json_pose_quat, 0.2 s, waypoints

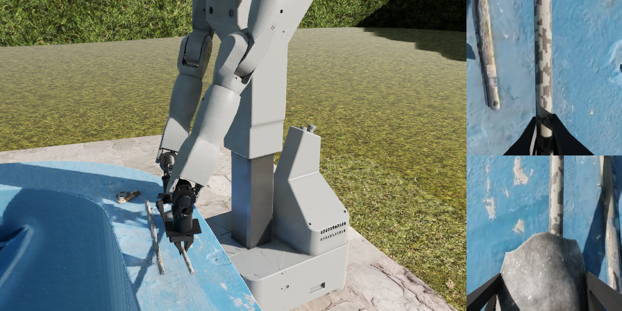R 325 -21 36, 21 55 -81, 94 -35 1, 70. L 435 234 68, -7 -18 -98, -93 36 0, 13. Base. Camera 1107 1472 884, -53 -77 -34, -82 57 0
{"right": {"position": [0.325, -0.021, 0.036], "rotation": [0.172, -0.781, -0.544, -0.256], "gripper": 0.070}, "left": {"position": [0.435, 0.234, 0.068], "rotation": [0.083, 0.563, -0.821, 0.055], "gripper": 0.013}, "base": [0.000, 0.000, 0.000]}

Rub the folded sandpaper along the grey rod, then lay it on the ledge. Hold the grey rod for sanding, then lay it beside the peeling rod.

{"right": {"position": [0.321, -0.025, 0.031], "rotation": [0.168, -0.788, -0.542, -0.239], "gripper": 0.064}, "left": {"position": [0.435, 0.236, 0.067], "rotation": [0.077, 0.564, -0.821, 0.050], "gripper": 0.000}}
